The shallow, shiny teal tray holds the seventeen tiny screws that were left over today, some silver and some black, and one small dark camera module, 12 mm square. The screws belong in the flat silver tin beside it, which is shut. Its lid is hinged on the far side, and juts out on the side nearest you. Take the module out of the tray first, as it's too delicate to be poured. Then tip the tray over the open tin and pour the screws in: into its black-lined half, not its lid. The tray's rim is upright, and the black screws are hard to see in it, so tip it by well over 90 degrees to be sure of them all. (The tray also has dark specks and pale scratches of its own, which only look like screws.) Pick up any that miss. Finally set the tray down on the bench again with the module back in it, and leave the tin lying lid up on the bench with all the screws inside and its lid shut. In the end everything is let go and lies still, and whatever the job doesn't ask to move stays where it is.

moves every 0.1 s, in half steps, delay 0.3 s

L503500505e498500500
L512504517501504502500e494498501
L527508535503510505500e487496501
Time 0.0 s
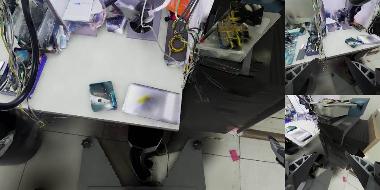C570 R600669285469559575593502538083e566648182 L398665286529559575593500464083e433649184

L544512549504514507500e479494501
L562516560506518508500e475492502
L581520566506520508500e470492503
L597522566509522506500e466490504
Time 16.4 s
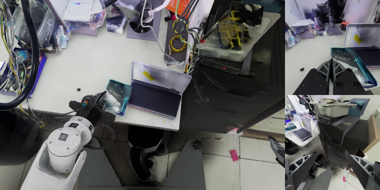C570 R600669285469559575593502538083e566648182 L471683322534554577590505456002e419649198

L554474517504552526499
L546474515506546526499
L538474515508538527499
L530478511509532525499
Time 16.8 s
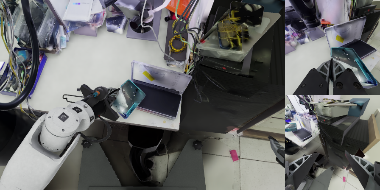C570 R600669285469559575593502538083e566648182 L482681322551560561568515428002e408646213

L526478512509528521499
L520482511510524519499
L518482510510522519499
L513484507508518516499
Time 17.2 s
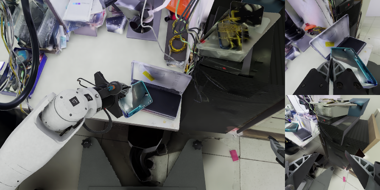C570 R600669285469559575593502538083e566648182 L490677323554567550542530414002e402641230

L508486508507514512499
L503492507504506507499
L501494506
L499498504
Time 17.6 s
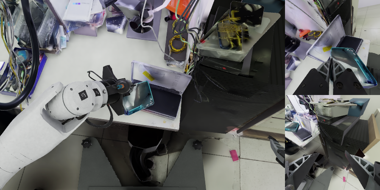C570 R600669285469559575593502538083e566648182 L493675324554570547529537412002e401638237

L499498504
L500496502
L500496502
hold
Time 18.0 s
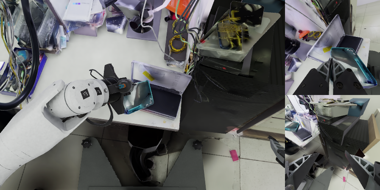C570 R600669285469559575593502538083e566648182 L493674325553570547528538412002e401637239

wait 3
L504498501503506503499
L508496500506510508499
L516492500510520517499
L523486499517530525499
L528480503523536526499
L531480501525538526499
L533482500525538524499
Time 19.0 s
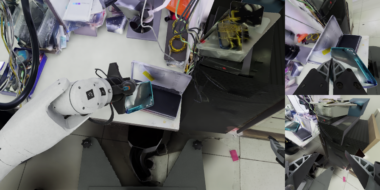C570 R600669285469559575593502538083e566648182 L496673324551573546511547413002e401634244

L535482498527538523499
L534486496530538519499
L532488495533538516499
L525494491536534513499
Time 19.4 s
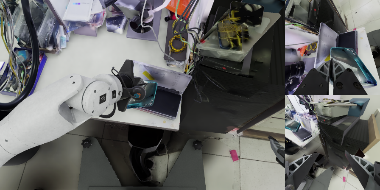C570 R600669285469559575593502538083e566648182 L502670324550574545478562425002e401630252

L519498490537532509499
L514504483540530505499
L509508480542526504499
L503516470541522501499
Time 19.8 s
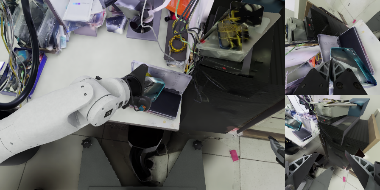C570 R600669285469559575593502538083e566648182 L509667323558563552453578458002e399627253

L499516469541520499499
L493520461544516498499
L490522456545514494499
L491528451544512498499
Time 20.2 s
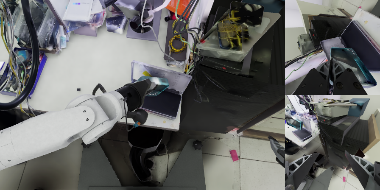C570 R600669285469559575593502538083e566648182 L511666319567542561450586496002e395626246

L491532453545510502499
L496532454542508504499
L495534460538504505499
L501524469526504502499
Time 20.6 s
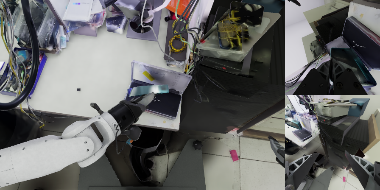C570 R600669285469559575593502538083e566648182 L510668312573519565453583528002e393627240

L501520480516502502499
L500510492508500500499
L501508494
L500504498
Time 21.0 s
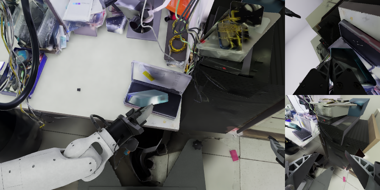C570 R600669285469559575593502538083e566648182 L509672306574506567452573548002e394630237

L500504498
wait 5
L499496506492500500499
L499492512482498500499
L497478528466496498499
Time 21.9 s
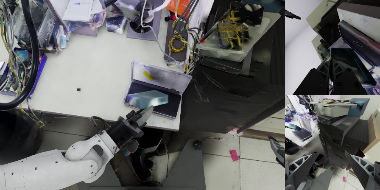C570 R600669285469559575593502538083e566648182 L509673306574507566452574546002e394630237

L497470540452494495499
L492462550446486493499
L490464551440482492499
L485468548442476486499
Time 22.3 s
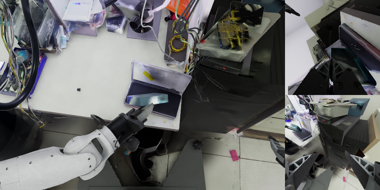C570 R600669285469559575593502538083e566648182 L509672310573523565452585524002e393628238

L476472548446470485499
L471480536449464482499
L465482535452460478499
L457494525455458475499
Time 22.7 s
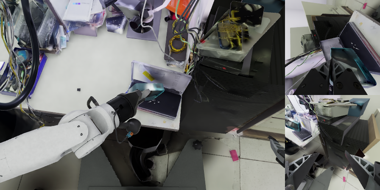C570 R600669285469559575593502538083e566648182 L505669319564547561460588474002e393626241

L450500519457454473499
L444510511459452472499
L442512509464450469499
L442520503469448466499
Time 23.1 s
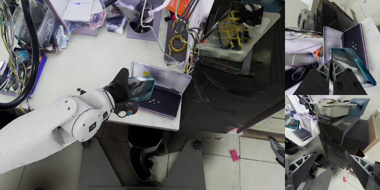C570 R600669285469559575593502538083e566648182 L495667325553559562490576436002e394628240

L440524500473448465499
L442530494476446463499
L444532493479444460499
L447536488483446459499
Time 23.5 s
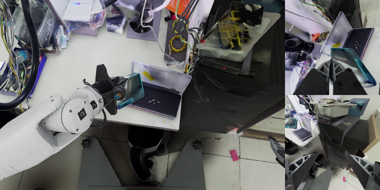C570 R600669285469559575593502538083e566648182 L483670327543561566534557425002e395632231

L446538485487444460499
L449540480491442459499
L454542477496440458499
L453544474500440463499
